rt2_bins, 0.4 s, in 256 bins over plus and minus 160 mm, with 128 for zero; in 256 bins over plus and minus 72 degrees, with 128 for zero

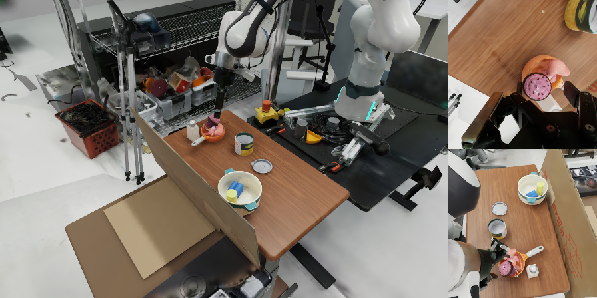R 524 -219 79, 33 16 -93, 56 76 32, 67. Camera 984 508 655, -42 -63 -66, -83 56 0

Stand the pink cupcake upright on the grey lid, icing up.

0 132 129 119 128 128 128 65
